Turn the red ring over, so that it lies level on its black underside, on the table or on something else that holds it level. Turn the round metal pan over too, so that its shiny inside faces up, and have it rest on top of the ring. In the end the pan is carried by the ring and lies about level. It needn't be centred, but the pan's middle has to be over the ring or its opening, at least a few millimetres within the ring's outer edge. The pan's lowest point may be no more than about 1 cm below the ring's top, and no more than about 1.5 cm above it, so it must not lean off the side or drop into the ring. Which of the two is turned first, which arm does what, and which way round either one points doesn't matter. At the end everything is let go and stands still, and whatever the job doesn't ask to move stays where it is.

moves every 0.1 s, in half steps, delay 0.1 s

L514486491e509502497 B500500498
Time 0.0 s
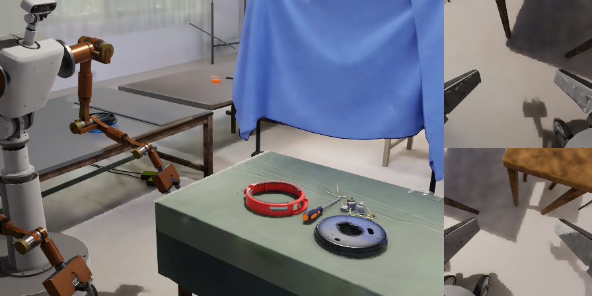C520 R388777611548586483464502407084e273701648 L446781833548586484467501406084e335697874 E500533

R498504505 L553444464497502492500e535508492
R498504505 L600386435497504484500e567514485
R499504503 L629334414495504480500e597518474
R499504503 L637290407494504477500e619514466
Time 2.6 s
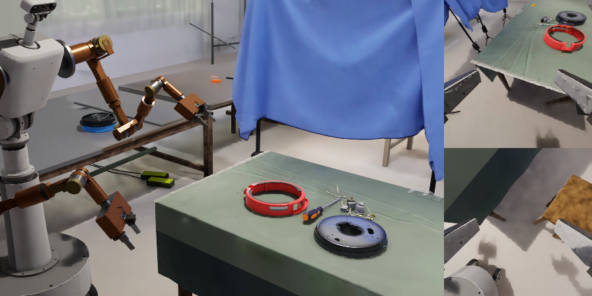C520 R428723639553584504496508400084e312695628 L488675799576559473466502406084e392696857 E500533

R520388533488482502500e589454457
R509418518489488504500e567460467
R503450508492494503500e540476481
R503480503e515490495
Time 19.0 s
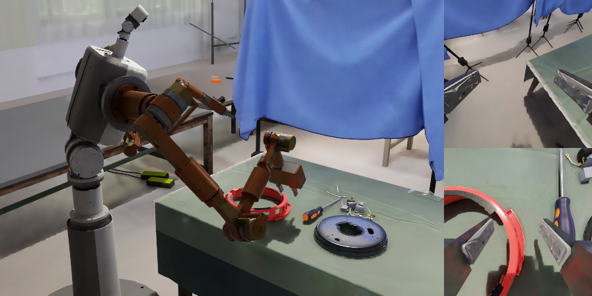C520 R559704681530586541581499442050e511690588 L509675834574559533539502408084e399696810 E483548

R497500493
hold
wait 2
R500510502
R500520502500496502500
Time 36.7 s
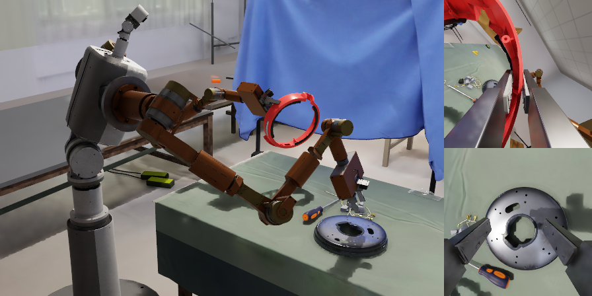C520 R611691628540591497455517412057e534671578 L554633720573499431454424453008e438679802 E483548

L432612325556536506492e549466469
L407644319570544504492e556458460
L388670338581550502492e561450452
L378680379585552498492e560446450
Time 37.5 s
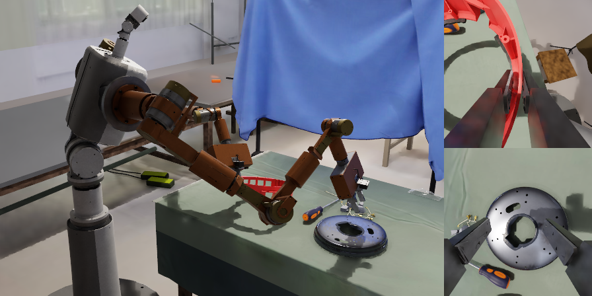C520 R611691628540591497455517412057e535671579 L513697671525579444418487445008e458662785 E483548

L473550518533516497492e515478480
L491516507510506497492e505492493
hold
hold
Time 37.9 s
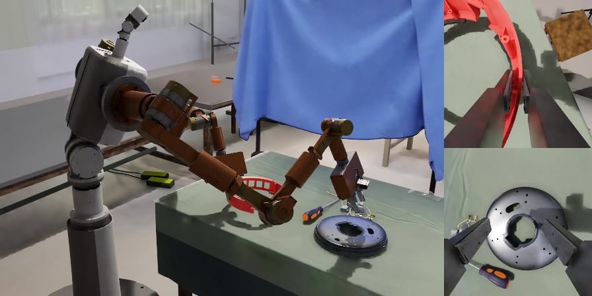C520 R611691628540591497455517412057e535671579 L508706674522588458412499452008e462657781 E483548

hold
hold
R497508504500500500460 L502506502
R497516506498500500460 L501508504
R497520504498500500474 L503510507
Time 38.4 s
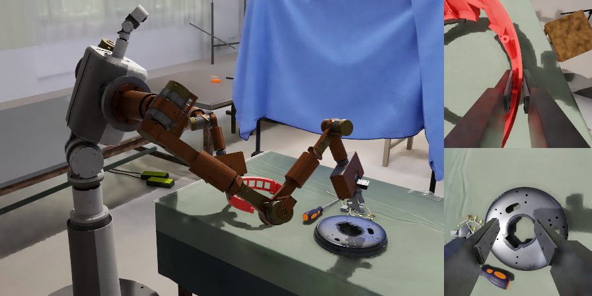C520 R611692628541591497455517412029e534671579 L508706674522588458412499453008e462657781 E483548

R495520505500500500489 L503512507
R495520505500500500495e486516514 L501512506e507490509
R497520506e486516516 L501512506e509486509
R497522508 L503512508
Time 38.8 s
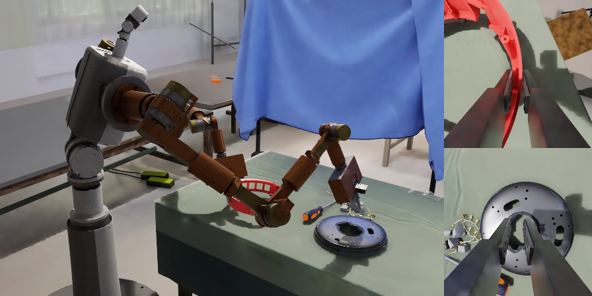C520 R611696629541591496454517413012e532674580 L508709675522588458412499453008e462657783 E483548

R497520506 L503510505
R497512504 L502506502
R498510502 L500506500
R498514502 L500510500
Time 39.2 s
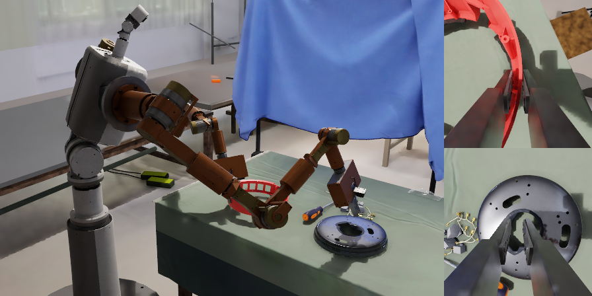C520 R610699630541591496455517412012e530676581 L509710675522588458412499453008e462657784 E483548

R498512502e488510512 L500508502e506490503
R498512502e490510515 L500506502e508488503
R497512504 L502508502
R500512502 L502508500
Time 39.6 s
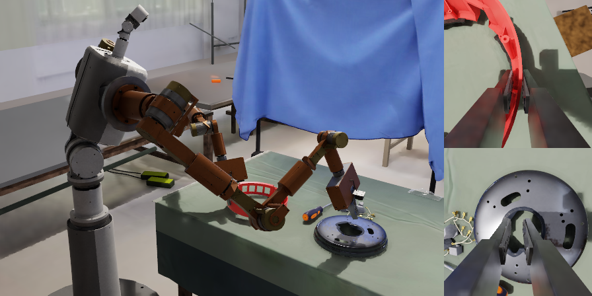C520 R610702631541591496454517413012e528677582 L509712676522588458412499453008e462656785 E483548

R500510502498502500500 L500506500
R498508502 L500504500
R500506502 L500504500
R500508500 L500506500e508488501
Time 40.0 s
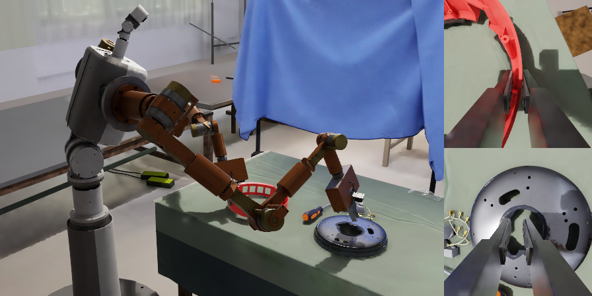C520 R610704631541591495454516413012e527678583 L509713676522588458412499452008e462656785 E483548

R500508500 L500506500e508488501
R500506500e490508511
R500506500e490510513 L500502502
R498504502 L500502500
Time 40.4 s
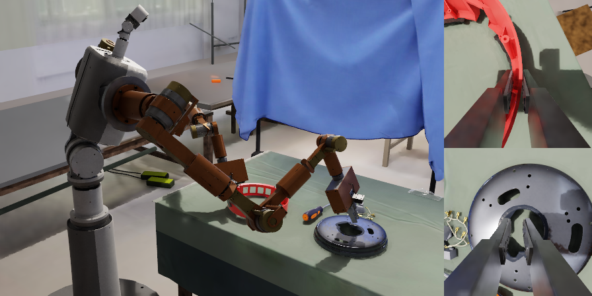C520 R610705631541591495454516413012e526679584 L509714676522588458412500453008e463655785 E483548

R498504502 L500504500
R500504500
R500504500 L500504502
R500506500 L500504500e506490499
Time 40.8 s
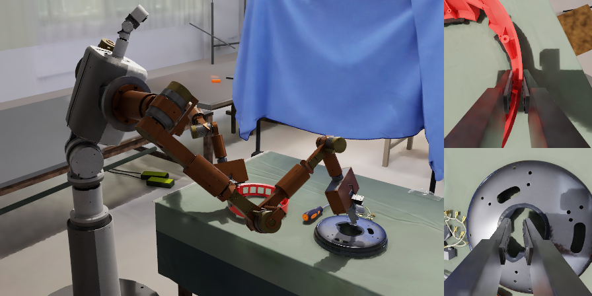C520 R610706631541591495454516413012e526680584 L509714676522588458412500453008e463655785 E483548

R500506500 L500504500e508488499
R500504500 L500504500
hold
R500504500e493506509
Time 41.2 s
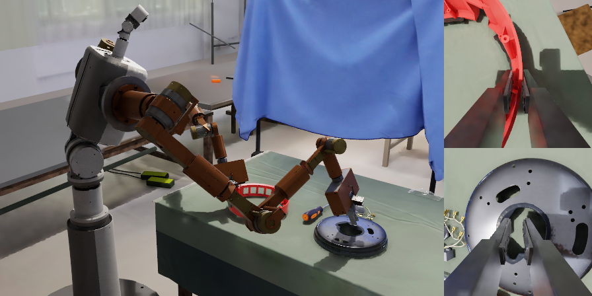C520 R610707631541591495454516413012e525680584 L510715676523588458412500453008e464654786 E483548

R500504500e490508511 L500504502
R498506502 L500504502
R500504500 L500504500
hold
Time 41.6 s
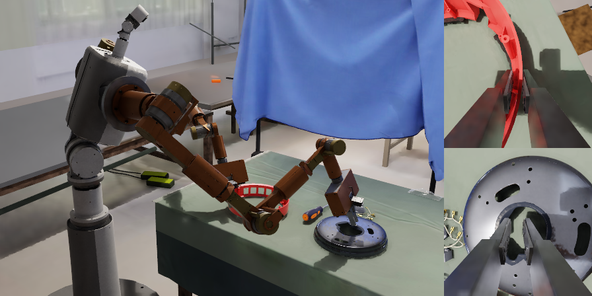C520 R609708631541591495454516413012e524681586 L510715675523588458412500453008e464654786 E483548

Le506492499
Le506492499
hold
hold
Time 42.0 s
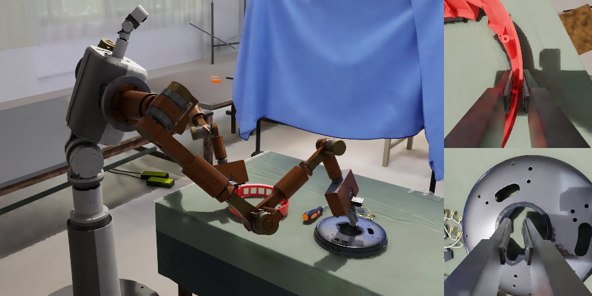C520 R610708631541591495454516413012e524681585 L510715675523588458412500453008e464653786 E483548

hold
R500508500 L500500500502500500536
R500516500 L500500500502500500536
R500518500 L500498500500502498521
R500518500502500498500 L500498500
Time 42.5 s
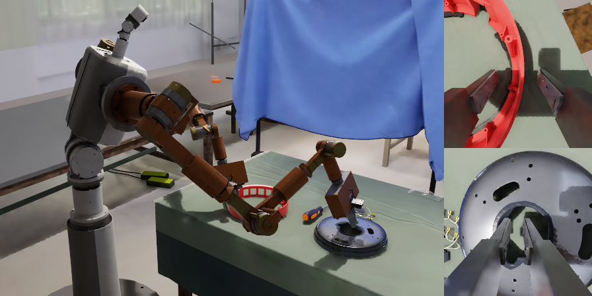C520 R610710631541591495454516413012e523681585 L509716676522588459412499452044e464653786 E483548

R500518500
R498518500
R500516500
R500516500
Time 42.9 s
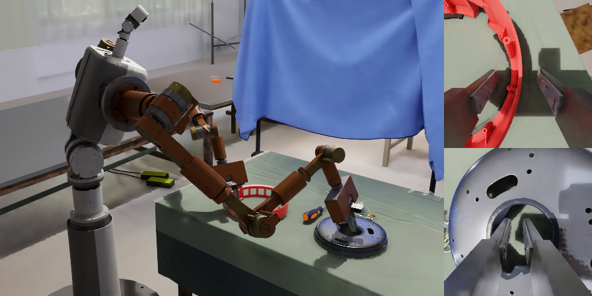C520 R610714631542591496454517413012e521683584 L509716676522588458412499452044e464653786 E483548

R500518500 Le508488501
R500518500 Le508488501
R500514500
R498510500
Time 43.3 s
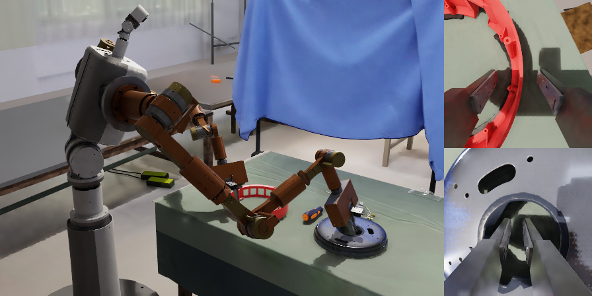C520 R610717631541591496454517413012e520684584 L509716676522588459412500453044e465652786 E483548

R498504500500500500540e495504509
R500500500500500500540e497504510
R500502502500500500540
R500500500500500500540
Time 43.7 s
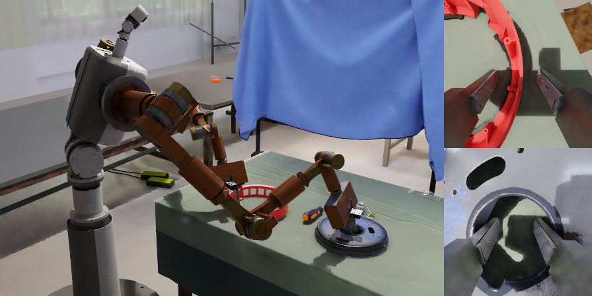C520 R610718631541591496454517413036e519684585 L509716676522588459412500453044e465652786 E483548

R500500500500500500540
R500500500500500500540
R500494500500500500540 L500496500
R500488500500500500540 L500488502
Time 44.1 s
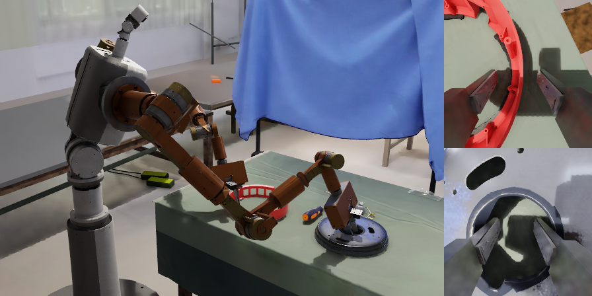C520 R610718631541591496454517413036e519684585 L509716676522588458412500453044e465652786 E483548

R500480500500500500540 L499480504
R500474500500500500540 L499474504
R502478500500500500540 L500478502
R502478500500500500540 L500478502
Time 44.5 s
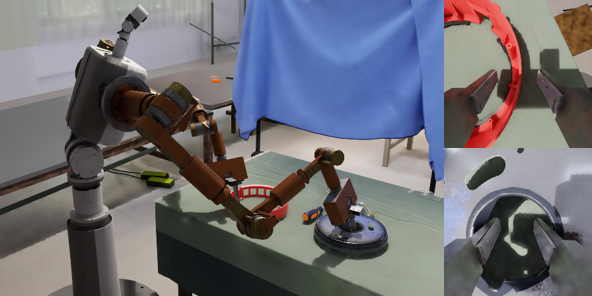C520 R609715631541591495454516413036e520684585 L509712676522588459412500453044e466650787 E483548

R500474500500500500540 L497474504
R500470500500500500540 L497472504
R502474500500500500540 L499476504e511478508
R502474500500500500540 L499476504e511476508
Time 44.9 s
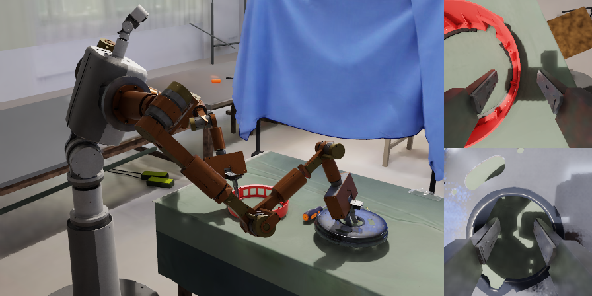C520 R609710631540591495454516413036e522682586 L508706677522588458412500453044e468647788 E483548

R500472500500500500540 L501472504
R500472500500500500540 L499472504
R502478498500500500540 L499478504
R502478498500500500540 L498480502
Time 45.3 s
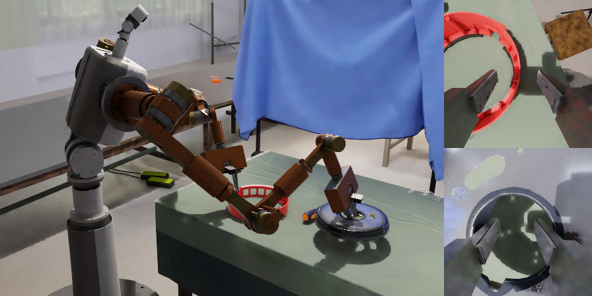C520 R609704631540591495454516413036e525680587 L508701678522588459412500453044e469643789 E483548

R500476500500500500540e504498515 L497478504
R500486502500500498540e498500512 L500486502
R500496500500500500540 L502496500
R500500500500500500540
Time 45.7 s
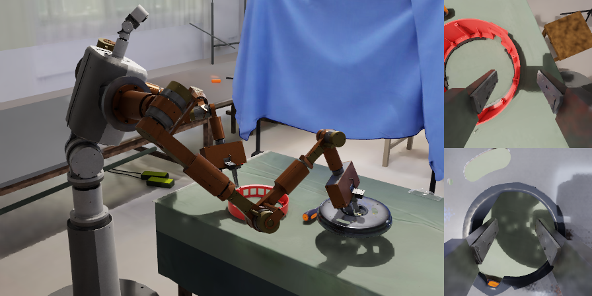C520 R609700631541591495453516413040e526680588 L508698678522588459412500453044e470642790 E483548

R500500500500500500540
R500500500500500500540
R500500500500500500540
R500500500500500500540
R497496506504500501540e500500500
R491488523518502503540e495502503
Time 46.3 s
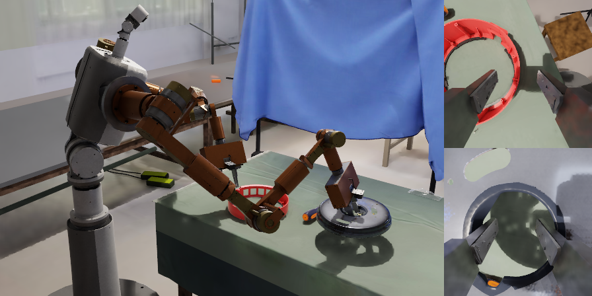C520 R609700631540591496454516413040e525680589 L508698678522588459412500453044e470641790 E483548

R479476546534504505540e491506509
R471460560547506509540e488508510
R464440570559508511540e486508514
R458420569565508511540e482510516
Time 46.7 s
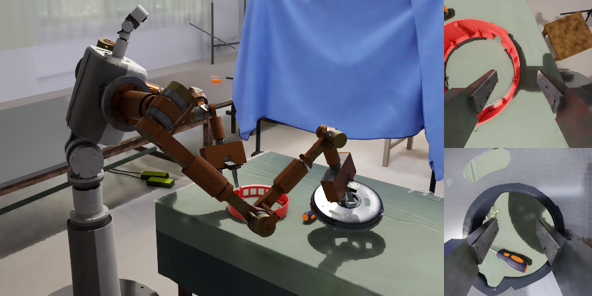C520 R604693642536591521449538423040e524681590 L508698678522588459412500453044e470641790 E483548

R457402558569508514540e482510516
R453388546573508515540e482510516
R454378528571506514540e480512513
R452378507565504513540e482510512
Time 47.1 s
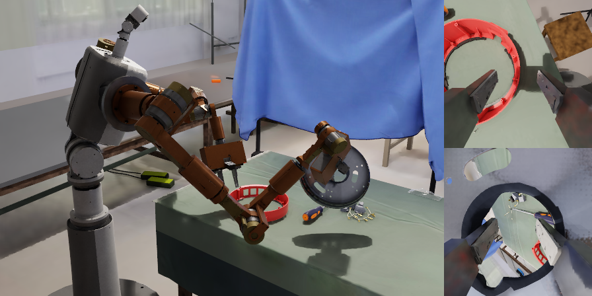C520 R595671653531571563440566455040e520683594 L508698678522588459412500453044e470641790 E483548

R455382491559504511540e480510511
R458398480551502507540e480510509
R463418474542502506540e485508508
R471442478530500504540e489506505
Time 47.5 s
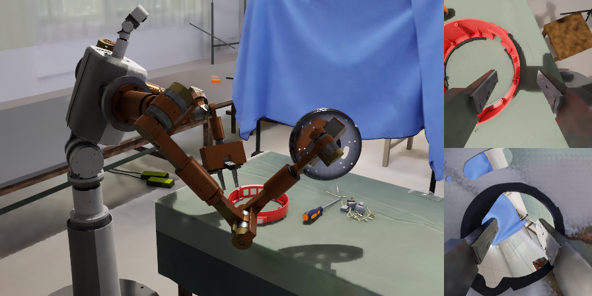C520 R585647651528541587434574487041e516685596 L508698678522588459412500453044e470641790 E483548

R482466485516500502540e494504501
R493488493506500501540e498500500
R500498498502500500540
R500500500500500500540
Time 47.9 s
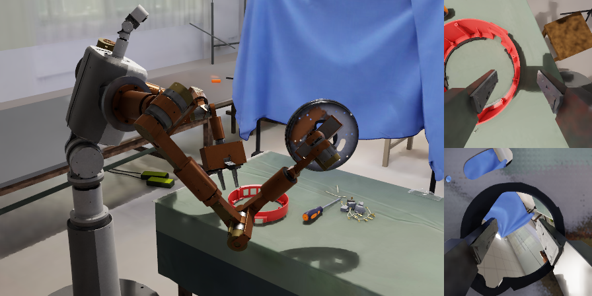C520 R582640649528531591432574495041e515686596 L508698678522588459412500453044e470641790 E483548

R500500500500500500540
R500500500500500500540
R500500500500500500540 L510486489493494505500e500498500
R500502500500500500540 L538448463472480514500e502496498
R500500500500500500540 L576394436444466524500e504492501
R500500500500500500540 L616338426422452533500e506490499
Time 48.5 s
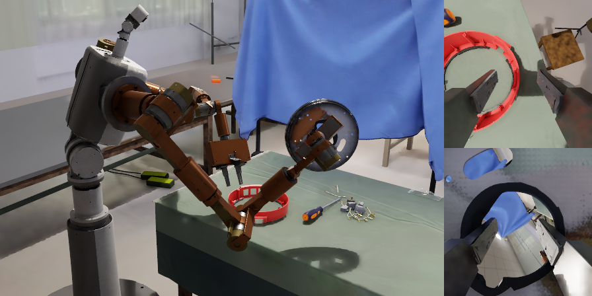C520 R582640649528531591432574495041e515686596 L514689673520583447418485445044e471641790 E483548

R500500500500500500540 L650292441407444539500e507488497
R500500500500500500540 L677264477399442542500e507488497
R500500500500500500540 L685264523399444542500e507490497
R500500500500500500540 L671296561407450539500e505494497
